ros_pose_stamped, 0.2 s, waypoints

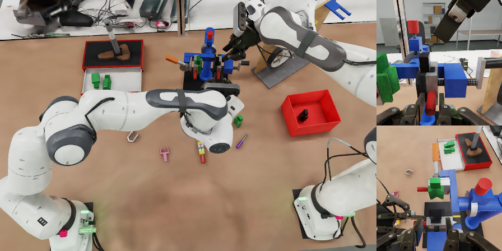R 507 -151 409, 8 57 -81, 99 -14 0, 39. L 470 -128 312, 96 -13 -26, -13 -99 0, 25. Camera -164 24 1267, 41 -2 -91, -6 -100 -1
right_pose: {position: {x: 0.5066, y: -0.1512, z: 0.4089}, orientation: {x: -0.718, y: -0.626, z: -0.230, w: 0.200}}
right_gripper: {position: 0.0386}
left_pose: {position: {x: 0.4700, y: -0.1280, z: 0.3116}, orientation: {x: 0.793, y: -0.053, z: 0.605, w: 0.039}}
left_gripper: {position: 0.0250}

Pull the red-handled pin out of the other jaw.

right_pose: {position: {x: 0.5066, y: -0.1512, z: 0.4089}, orientation: {x: -0.718, y: -0.626, z: -0.229, w: 0.199}}
right_gripper: {position: 0.0379}
left_pose: {position: {x: 0.4684, y: -0.1267, z: 0.3125}, orientation: {x: 0.794, y: -0.053, z: 0.605, w: 0.041}}
left_gripper: {position: 0.0000}
